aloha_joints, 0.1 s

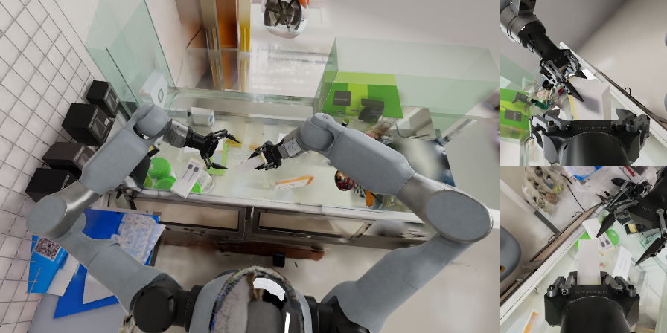R joints -113 -61 80 95 61 9 -49, 461 37 218, 3 62 -78, 73 52 44, 37. L joints 145 26 -116 -92 -48 -17 69, 471 102 240, 0 -83 -56, -72 38 -58, 102. Camera 43 18 1038, 44 3 -90, 9 -100 1
[2.529, 0.449, -2.026, -1.605, -0.836, -0.303, 1.209, 1.00, -1.965, -1.072, 1.403, 1.661, 1.072, 0.153, -0.854, 0.36]

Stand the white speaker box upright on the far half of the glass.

[2.529, 0.449, -2.026, -1.605, -0.836, -0.303, 1.209, 1.00, -1.957, -1.089, 1.440, 1.630, 0.990, 0.258, -0.914, 0.00]
